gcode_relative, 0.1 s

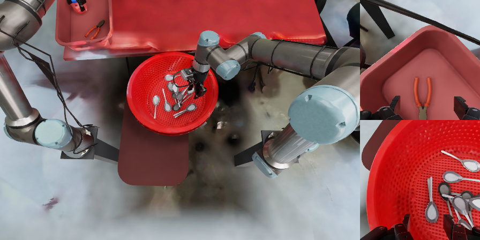R 247 -70 74, -27 14 -95, 86 48 -17, 54. L 664 529 195, -19 11 -98, 51 86 0, 83. Camera -178 -25 977, 30 2 -95, 2 -100 -1

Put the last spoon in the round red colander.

M2
